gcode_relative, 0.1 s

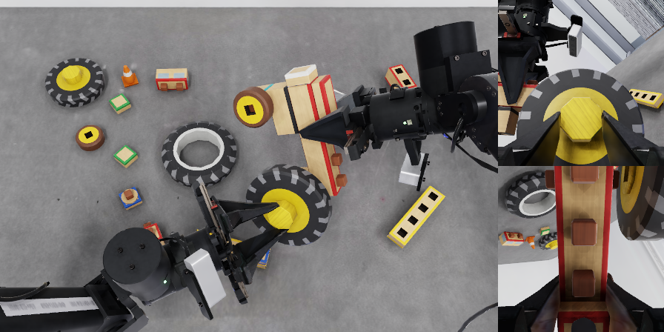R 341 -81 243, 18 83 -52, -80 43 42, 31. L 231 -34 191, 44 -90 4, -59 -33 -74, 34. Camera -3 2 716, 51 0 -86, 1 -100 1

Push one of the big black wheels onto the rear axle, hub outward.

T1 G91 G1 X0.0 Y0.0 Z0.0 A0.0 B0.0 C0.0 S0.0
T2 G91 G1 X1.3 Y-1.1 Z-0.9 A0.0 B0.0 C0.0 S0.0
